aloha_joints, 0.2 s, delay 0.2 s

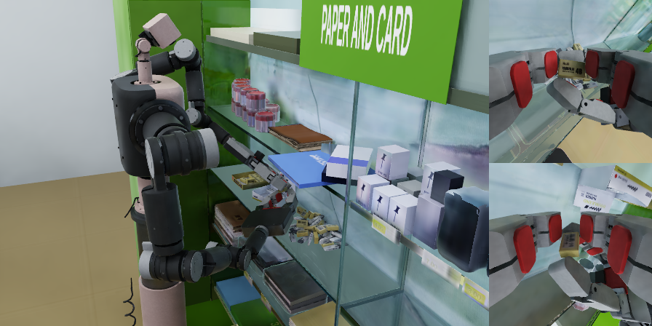R joints 93 -83 39 69 9 28 -17, 461 -37 93, 68 73 7, -70 67 -25, 26. L joints 161 -110 54 100 14 -44 -2, 454 -50 125, 47 -76 -44, -65 -64 41, 39. Camera -225 -1331 744, 35 87 -34, 93 -38 0
[2.815, -1.915, 0.941, 1.741, 0.240, -0.771, -0.027, 0.37, 1.625, -1.456, 0.679, 1.197, 0.159, 0.496, -0.305, 0.25]

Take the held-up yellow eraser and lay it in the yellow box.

[2.812, -1.913, 0.940, 1.745, 0.241, -0.772, -0.028, 0.37, 1.625, -1.456, 0.679, 1.197, 0.159, 0.496, -0.305, 0.59]
